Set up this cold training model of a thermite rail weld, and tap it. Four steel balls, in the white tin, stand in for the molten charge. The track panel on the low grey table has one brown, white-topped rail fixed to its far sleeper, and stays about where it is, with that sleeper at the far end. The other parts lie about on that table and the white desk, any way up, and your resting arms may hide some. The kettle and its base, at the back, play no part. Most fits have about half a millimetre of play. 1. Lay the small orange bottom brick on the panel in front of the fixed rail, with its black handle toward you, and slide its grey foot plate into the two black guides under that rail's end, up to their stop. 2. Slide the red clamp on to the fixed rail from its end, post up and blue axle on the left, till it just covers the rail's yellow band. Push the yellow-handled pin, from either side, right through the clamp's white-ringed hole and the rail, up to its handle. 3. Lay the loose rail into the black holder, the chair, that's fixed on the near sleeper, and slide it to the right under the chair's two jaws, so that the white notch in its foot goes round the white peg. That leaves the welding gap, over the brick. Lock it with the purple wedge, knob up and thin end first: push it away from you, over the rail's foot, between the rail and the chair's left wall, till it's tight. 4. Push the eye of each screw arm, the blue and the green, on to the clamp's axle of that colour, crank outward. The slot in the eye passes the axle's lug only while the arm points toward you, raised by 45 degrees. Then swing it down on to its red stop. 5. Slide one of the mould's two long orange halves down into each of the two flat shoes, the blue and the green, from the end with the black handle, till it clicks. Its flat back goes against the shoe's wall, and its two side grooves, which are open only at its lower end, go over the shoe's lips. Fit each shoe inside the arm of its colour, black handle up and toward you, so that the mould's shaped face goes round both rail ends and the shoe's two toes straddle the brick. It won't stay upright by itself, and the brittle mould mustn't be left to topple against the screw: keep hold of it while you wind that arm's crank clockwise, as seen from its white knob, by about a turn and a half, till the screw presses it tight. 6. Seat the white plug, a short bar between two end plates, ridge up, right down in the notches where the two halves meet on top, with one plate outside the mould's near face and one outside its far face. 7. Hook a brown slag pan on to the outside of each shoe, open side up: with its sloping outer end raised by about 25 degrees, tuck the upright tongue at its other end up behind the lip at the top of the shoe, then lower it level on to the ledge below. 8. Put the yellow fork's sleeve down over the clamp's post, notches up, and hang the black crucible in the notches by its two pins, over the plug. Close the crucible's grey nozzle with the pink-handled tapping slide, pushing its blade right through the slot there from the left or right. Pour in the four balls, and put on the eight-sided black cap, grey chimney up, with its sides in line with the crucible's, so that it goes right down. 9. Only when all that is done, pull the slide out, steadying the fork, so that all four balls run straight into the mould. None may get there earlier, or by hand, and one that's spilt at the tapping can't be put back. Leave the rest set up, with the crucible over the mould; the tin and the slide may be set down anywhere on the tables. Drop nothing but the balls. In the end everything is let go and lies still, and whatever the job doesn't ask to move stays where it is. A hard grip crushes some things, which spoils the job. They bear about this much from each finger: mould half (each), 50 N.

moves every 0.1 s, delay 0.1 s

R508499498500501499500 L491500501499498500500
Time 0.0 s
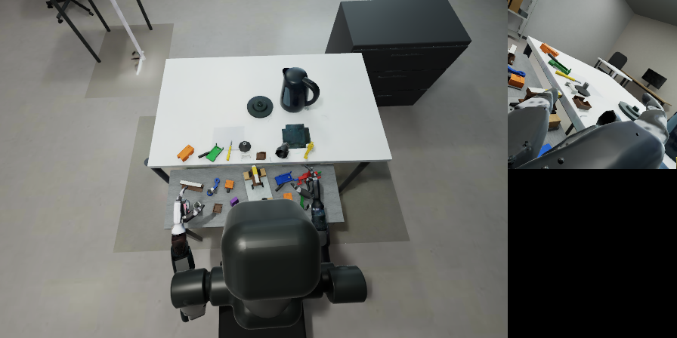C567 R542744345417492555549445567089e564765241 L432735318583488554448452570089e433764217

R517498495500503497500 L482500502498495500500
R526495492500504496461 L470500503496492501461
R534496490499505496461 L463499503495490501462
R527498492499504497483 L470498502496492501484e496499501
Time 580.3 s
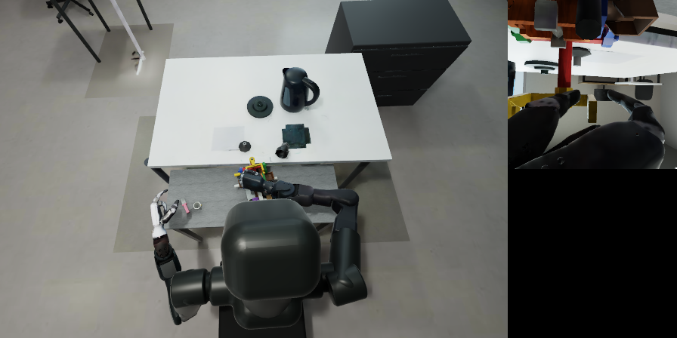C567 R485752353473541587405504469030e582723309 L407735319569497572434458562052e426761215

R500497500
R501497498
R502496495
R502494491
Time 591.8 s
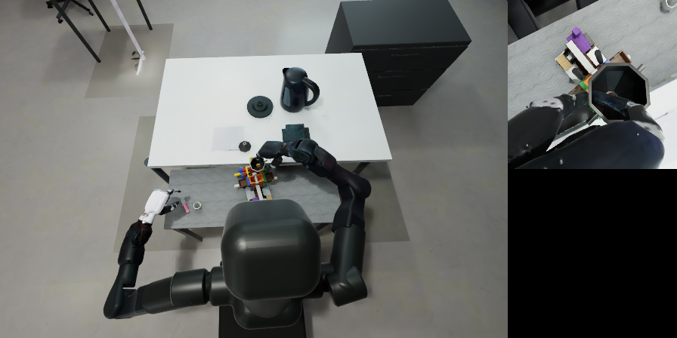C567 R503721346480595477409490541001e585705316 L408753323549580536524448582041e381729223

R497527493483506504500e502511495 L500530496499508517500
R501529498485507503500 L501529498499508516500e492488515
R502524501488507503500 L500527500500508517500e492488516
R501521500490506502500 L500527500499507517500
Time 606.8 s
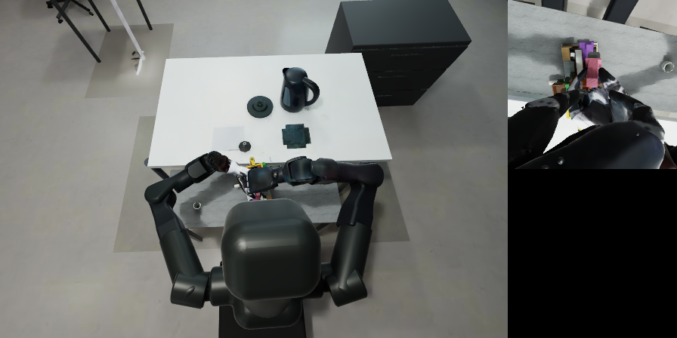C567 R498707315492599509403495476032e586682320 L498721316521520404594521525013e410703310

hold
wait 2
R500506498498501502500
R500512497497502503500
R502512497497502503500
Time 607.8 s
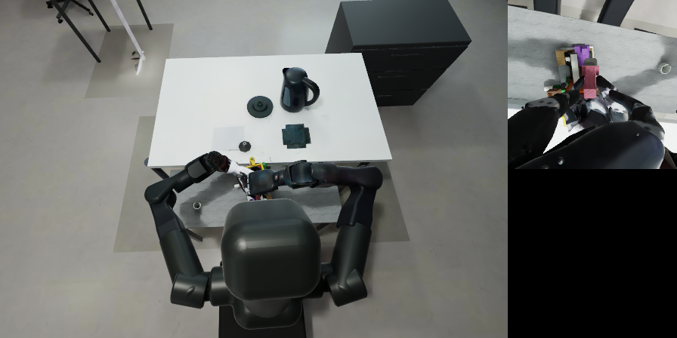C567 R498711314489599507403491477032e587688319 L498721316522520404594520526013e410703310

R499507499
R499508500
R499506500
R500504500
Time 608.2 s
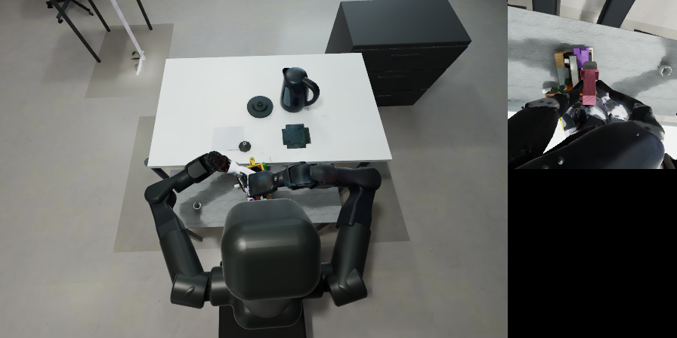C567 R497714313489599506403490477032e587690319 L498721316522520404594520526013e410703310

hold
R500500501500501500465
R500499501500501500465
R500499500500500501489
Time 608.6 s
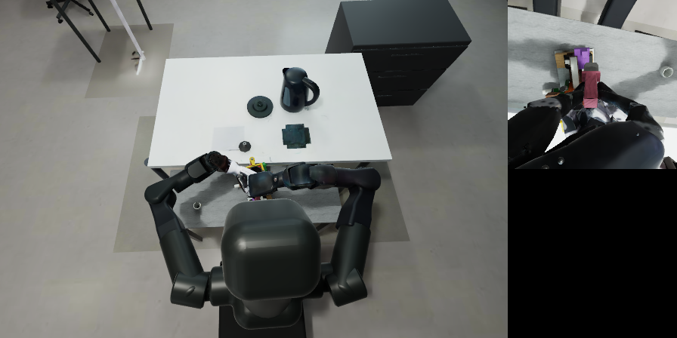C567 R498715313489599506403491477013e587690319 L498721316522520404595520526013e410703310

R500499500499500501494
R500499500499501500494
R500499500500501500494
hold
R500499501
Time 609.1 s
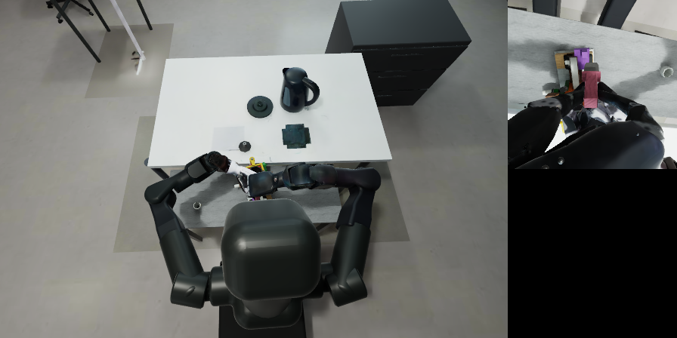C567 R498715313489599506403491477011e587690319 L498721316521520404595521525013e410703310

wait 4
L500500500500500500529
L500500500500500500529
L500500500500500500517
L499500498500501500505
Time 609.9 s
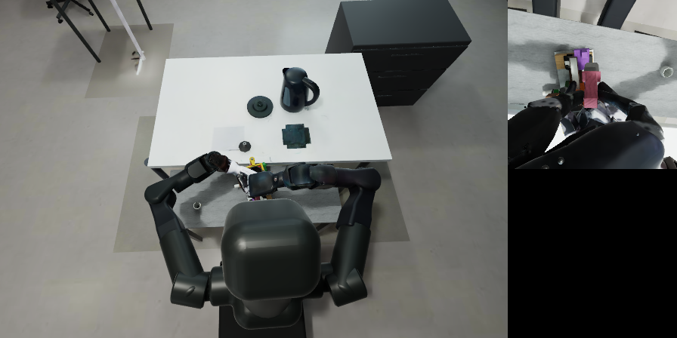C567 R498715313489599506403491478011e587690319 L498721316522520405594520526028e410703310

L499500502
L498499505
L498498510
L498497511
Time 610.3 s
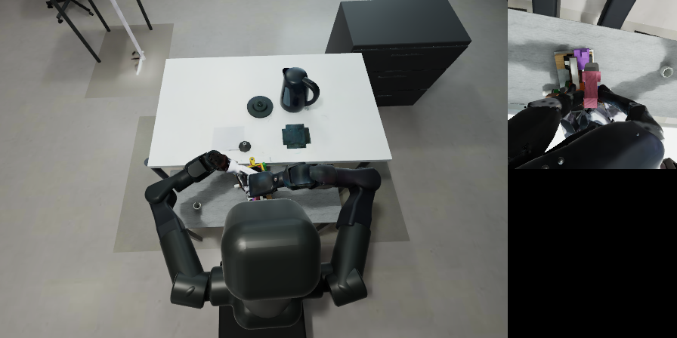C567 R498715313489599506403490478011e587690319 L497721318522520405594520526030e411703310

L499498508e503492504
L499497507e503491504
L498499507
L498499508
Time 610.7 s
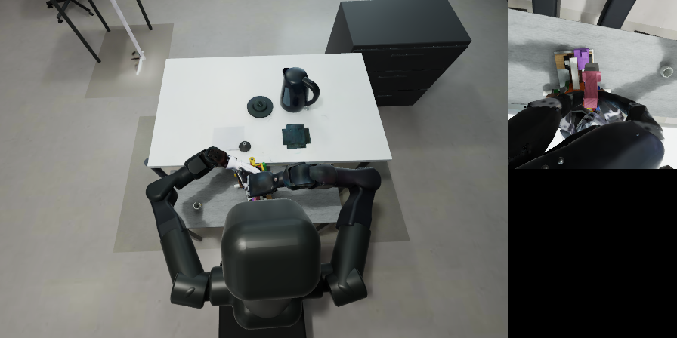C567 R498715313489599506403490478011e587690319 L497719321522520405594520526030e412701311

L499498507
L499498506
L499498506
L499499504
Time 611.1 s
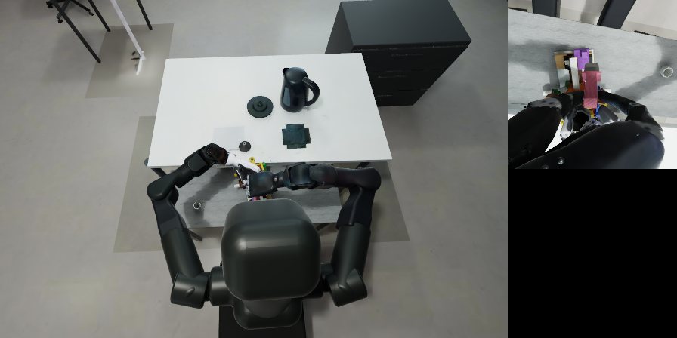C567 R498715313489599506403490478011e587690319 L496719324523520405594520527030e414700312

Le501494502
Le500495501
hold
hold
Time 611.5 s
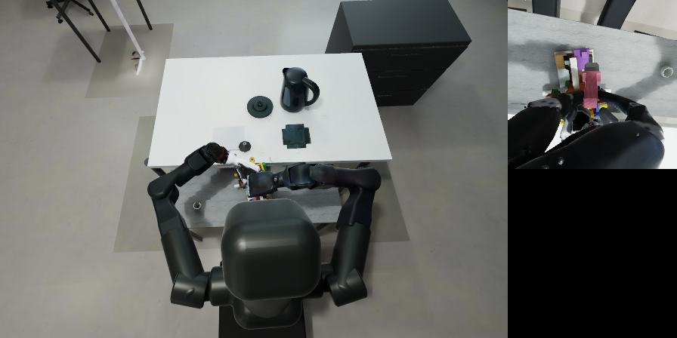C567 R498715313489599506403490478011e588691319 L496719324522520404595520526030e414699313

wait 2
R507502500494504503494 L496505505502493501500
R513505500489508506494 L493509509503485503500
R519508503486511508494 L488511510503482504500
R522511503485512507494 L485514510503482504500
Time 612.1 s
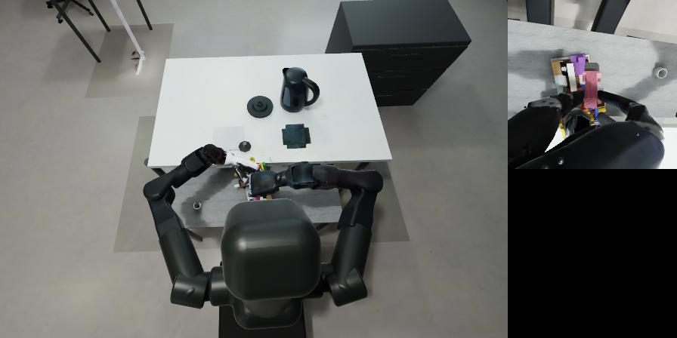C567 R499714313484599498403483483011e591693317 L496720328534524409590520538030e410698310

R523511504485513507494 L488515509504483504511
R523511505486513507494 L489515509504483504511
R522512507486513508494 L490514508503483503507
R522513507486514508494 L490514508503482503500
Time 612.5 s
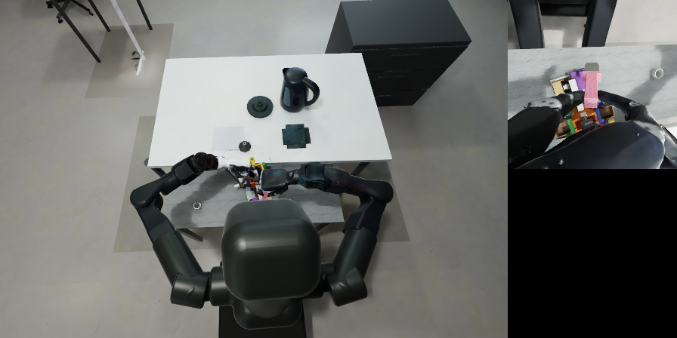C567 R505716314472594483404472501011e601700310 L492725332554531421577521561037e400698304

R522516509486514508494 L489513506503482503500
R522517509487514508494 L487510504503483503500e479492484
R521521512487515507494 L485508503503482503500e479488484
R519524512487515507494 L482508502502482503500
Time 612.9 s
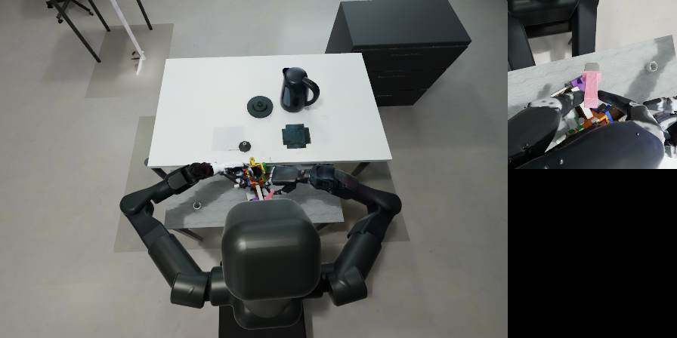C567 R511720318458587474410463523011e609707301 L488729336571537440557520579037e393698298

R517526515487515506494 L482508502502483503500
R516526516487516505494 L483511504502483502500
R515525518486516504494 L485515507502483502500e491494491
R514524517486515504494 L487517509502482503500e496493496
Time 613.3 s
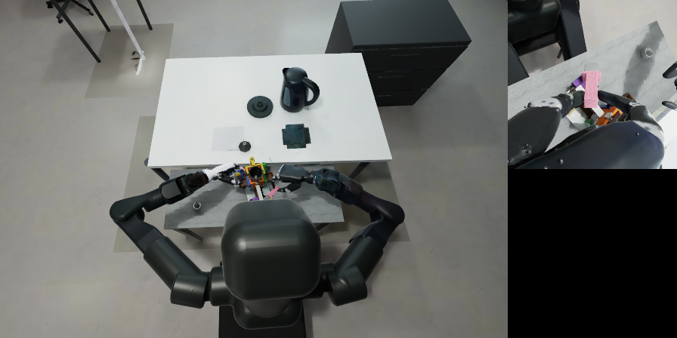C567 R516727325446578470420462546011e613713294 L481732339582541461535518592037e387696292

R513523519487515505494 L490521510503483505500
R512522520487514505494 L494520511504484505500
R511521521486513506494 L497524510504484505500
R510520522486513507494 L501527507504485504500e514512511
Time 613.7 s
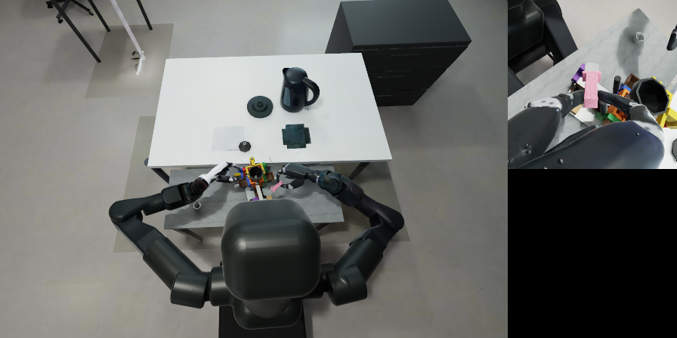C567 R520734333435570469433468567011e614718289 L476738346587548488508512599037e387697292

R509520523487513508494 L505526503504487504500e518511515
R508521523487513508494 L507525501504488505500
R506522522487512509494 L515517499503494503500
R505523522487511510494 L520516495
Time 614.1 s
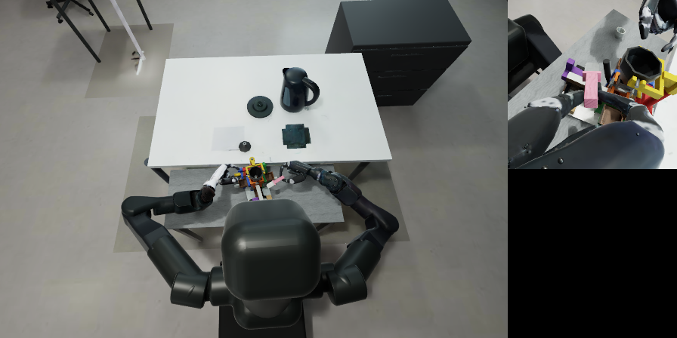C567 R523741343424557470448475582011e611724288 L476746350584554509487504599037e393702296

R503524522487511511494 L514511496e515496514
R501524521487511511494 L505507498e510487512
R498525518488510511494
R497524515490508511494e478523498 L501498501
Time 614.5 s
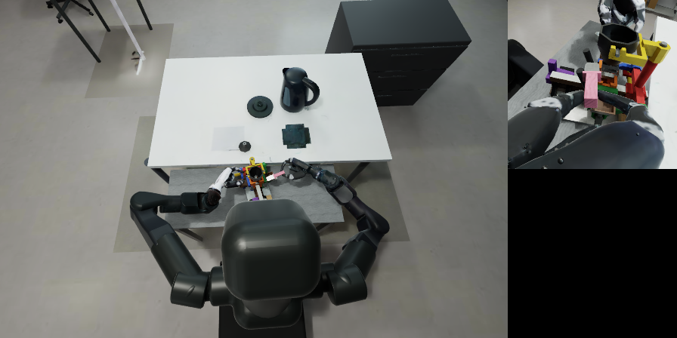C567 R525749352413541473464484592011e606731287 L480750348584554507488506599037e397703300

R497519510492505508494e482519498
R495516506493504507494 Le505490506
R494513504494504506494 Le506488507
R494511503495503506494
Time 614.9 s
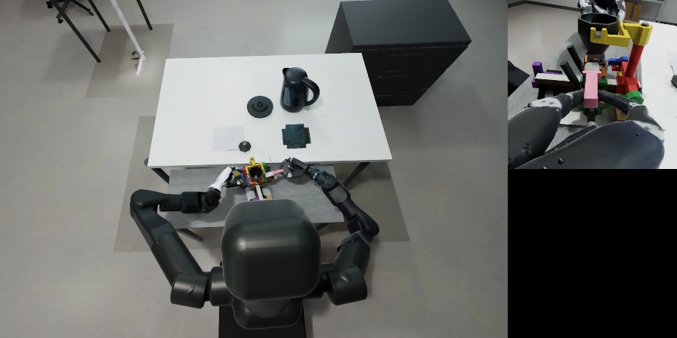C567 R524755357408530477473491596011e600737287 L480750348584554508487505599037e398701301

R495510502495502504494
R497506501497502503494
R495502499
R494501498 Le504492505
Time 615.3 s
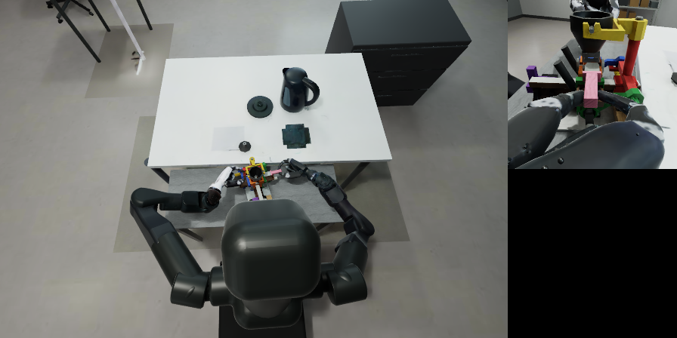C567 R522758358406525478476495597011e597739286 L480750348584554507488505599037e399699303

R492501497 Le504491505
R491501497
R494501497
R498502498
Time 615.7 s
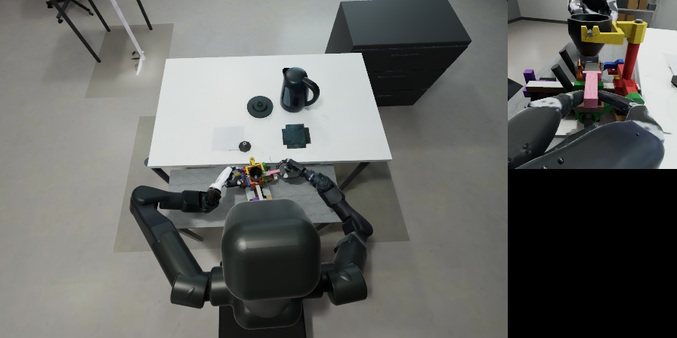C567 R520758358405523479477494597011e596740286 L480750348584554507488505599038e399697304

R499502499
R500502499
hold
hold
